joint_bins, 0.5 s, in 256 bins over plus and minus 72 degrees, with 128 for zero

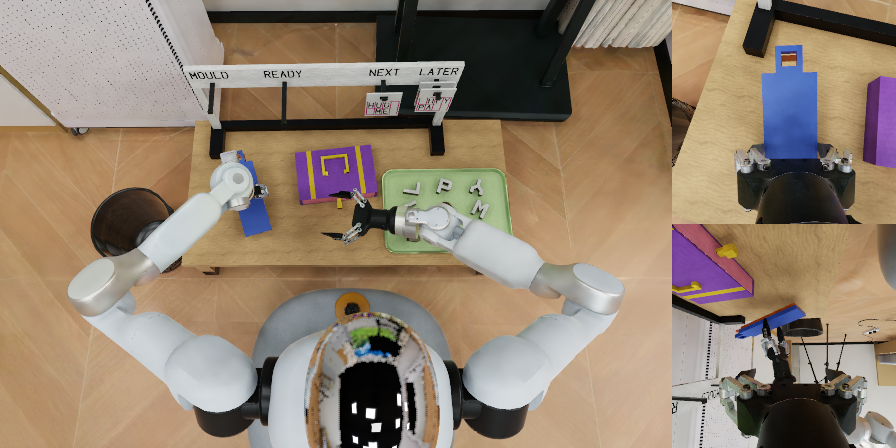R joints -21 42 -50 97 -132 -8 26, 417 69 419, 17 95 -26, -98 18 0, 101. L joints 14 -37 40 -92 -131 31 -65, 508 294 289, 23 6 -97, 27 -96 0, 78. Camera 32 32 1584, 29 1 -96, 0 -100 -1

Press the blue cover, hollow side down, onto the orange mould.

128 128 128 128 128 128 128 254 108 152 163 114 209 145 222 164
